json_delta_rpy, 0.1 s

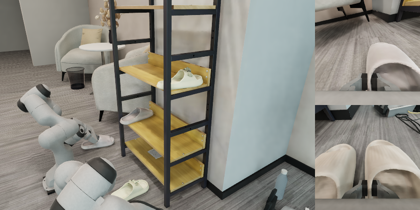R 313 -606 54, 49 9 -87, 11 -99 -4, 7. L 315 564 53, 68 1 -73, -13 -98 -13, 6. Camera -172 -1080 1048, 51 77 -39, 83 -55 0

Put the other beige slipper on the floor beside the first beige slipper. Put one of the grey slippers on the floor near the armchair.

{"right": {"position": {"x": -0.1, "y": 0.0, "z": -1.2}, "rotation": {"roll": -0.2, "pitch": -0.1, "yaw": 0.4}, "grip": 0.52}, "left": {"position": {"x": 0.4, "y": -0.3, "z": -0.6}, "rotation": {"roll": 0.0, "pitch": 0.0, "yaw": 0.2}, "grip": 0.53}}
